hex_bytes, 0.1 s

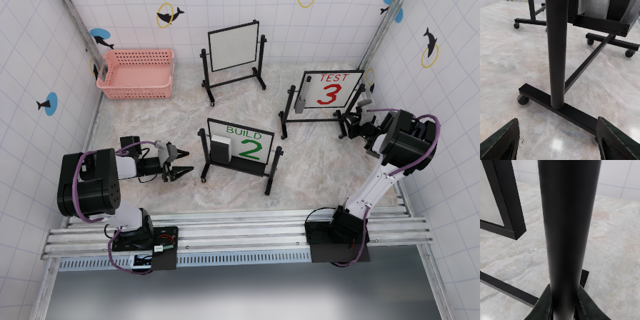R 415 804 637, -43 28 86, 89 0 45, 16. L -163 799 433, 91 26 31, 32 -1 -95, 57. Camera 881, 1 88 48, 100 -2 0

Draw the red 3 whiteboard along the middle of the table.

7FF7E57FF81C80F832FFF80B80C8027F58097FB648
